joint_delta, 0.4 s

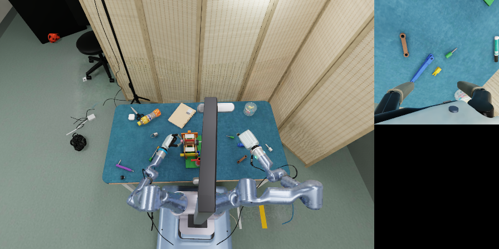R joints -9 -44 52 -124 89 -35 147, 367 -303 270, 33 -4 -94, 80 55 25, 65, tips -5 55 135, -4 138 143, -12 86 85, -30 86 81, -49 91 78. L joints -6 -120 -66 -74 -3 -21 97, 429 95 139, 6 -96 -27, 99 3 11, 14, tips -8 76 133, -6 116 140, 5 86 85, 23 87 81, 41 93 78. Camera -154 43 1403, 49 1 -87, -1 -100 -1

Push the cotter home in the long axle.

R500500500500500500500505t500501500i500500500r500500500l500500500 L490491497533502477504486t500500500i500500500m500500500
